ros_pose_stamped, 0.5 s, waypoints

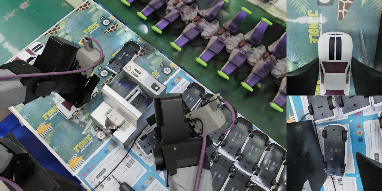R 338 73 85, 53 17 -83, -18 -93 -31, 81. L 263 343 42, 50 0 -86, 2 -100 1, 52. Camera 150 -3 758, 29 27 -92, 68 -74 0
right_pose: {position: {x: 0.3378, y: 0.0730, z: 0.0854}, orientation: {x: -0.948, y: 0.130, z: -0.261, w: 0.127}}
right_gripper: {position: 0.0815}
left_pose: {position: {x: 0.2632, y: 0.3431, z: 0.0421}, orientation: {x: 0.965, y: 0.009, z: 0.261, w: 0.002}}
left_gripper: {position: 0.0521}

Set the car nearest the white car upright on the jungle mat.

right_pose: {position: {x: 0.3372, y: 0.0736, z: 0.0855}, orientation: {x: -0.948, y: 0.131, z: -0.262, w: 0.125}}
right_gripper: {position: 0.0811}
left_pose: {position: {x: 0.2518, y: 0.3417, z: 0.0289}, orientation: {x: 0.970, y: 0.003, z: 0.243, w: 0.001}}
left_gripper: {position: 0.0364}
